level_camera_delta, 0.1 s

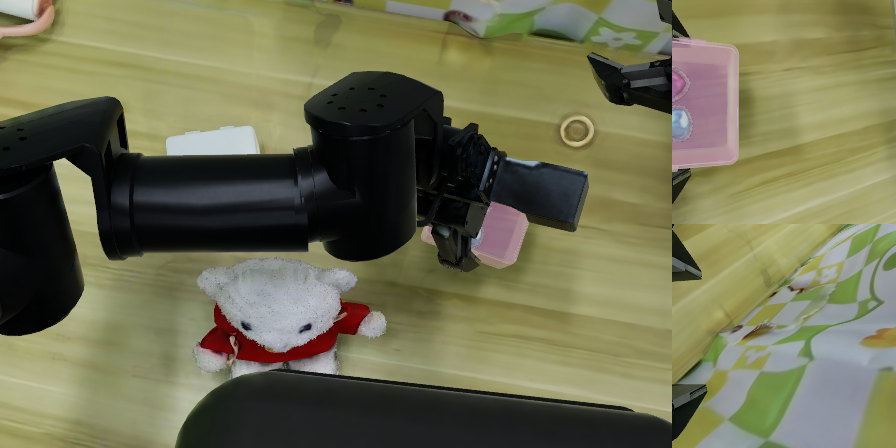R 261 679 275, -50 66 56, 75 0 66, 78. L 155 835 134, 40 90 -16, -35 -1 -94, 86. Camera 920, 0 99 15, 100 0 0

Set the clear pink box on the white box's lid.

R500500500500500500499 L471477508501500499491
